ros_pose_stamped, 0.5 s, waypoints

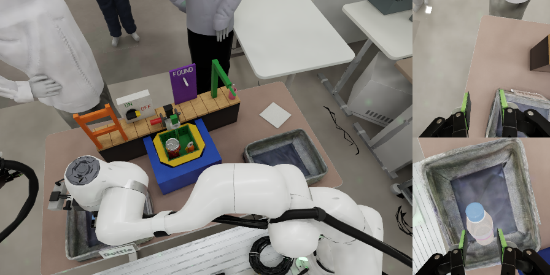R 340 311 172, 5 22 -97, 97 -24 0, 47. L 456 501 335, 51 15 -85, 28 -96 0, 42. Camera 53 45 988, 48 -15 -86, -29 -96 0
right_pose: {position: {x: 0.3400, y: 0.3109, z: 0.1722}, orientation: {x: -0.782, y: -0.613, z: -0.091, w: 0.072}}
right_gripper: {position: 0.0467}
left_pose: {position: {x: 0.4557, y: 0.5014, z: 0.3353}, orientation: {x: -0.951, y: -0.135, z: -0.274, w: 0.038}}
left_gripper: {position: 0.0415}

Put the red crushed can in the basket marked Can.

right_pose: {position: {x: 0.3496, y: 0.2758, z: 0.2188}, orientation: {x: -0.835, y: -0.537, z: -0.110, w: 0.058}}
right_gripper: {position: 0.0474}
left_pose: {position: {x: 0.4557, y: 0.5015, z: 0.3353}, orientation: {x: -0.951, y: -0.135, z: -0.274, w: 0.038}}
left_gripper: {position: 0.0419}
